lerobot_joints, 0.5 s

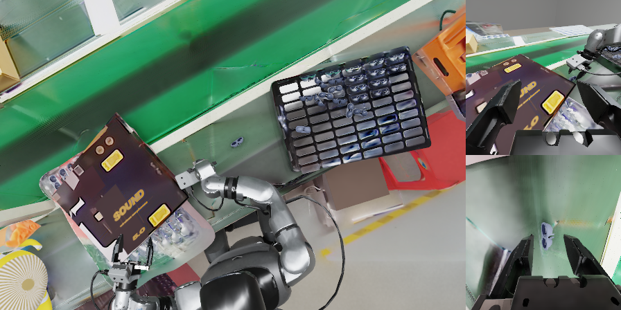R joints -74 -3 65 30 -4 54 59, 291 51 34, 5 19 -98, 99 12 7, 44. L joints 16 19 75 -39 -23 46 -81, 164 276 203, 89 -39 -24, -40 -92 4, 80. Camera 287 -93 1032, 2 3 -100, -33 -94 -3
{"right_j1.pos": -73.6, "right_j2.pos": -3.5, "right_j3.pos": 64.6, "right_j4.pos": 30.2, "right_j5.pos": -4.3, "right_j6.pos": 54.4, "right_j7.pos": 58.9, "right_grip.pos": 55, "left_j1.pos": 16.3, "left_j2.pos": 19.3, "left_j3.pos": 74.9, "left_j4.pos": -39.3, "left_j5.pos": -22.9, "left_j6.pos": 46.1, "left_j7.pos": -80.9, "left_grip.pos": 100}

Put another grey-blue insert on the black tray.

{"right_j1.pos": -71.5, "right_j2.pos": -1.5, "right_j3.pos": 64.8, "right_j4.pos": 36.2, "right_j5.pos": -4.5, "right_j6.pos": 49.6, "right_j7.pos": 56.4, "right_grip.pos": 0, "left_j1.pos": 16.3, "left_j2.pos": 19.3, "left_j3.pos": 74.9, "left_j4.pos": -39.3, "left_j5.pos": -22.9, "left_j6.pos": 46.1, "left_j7.pos": -80.9, "left_grip.pos": 100}
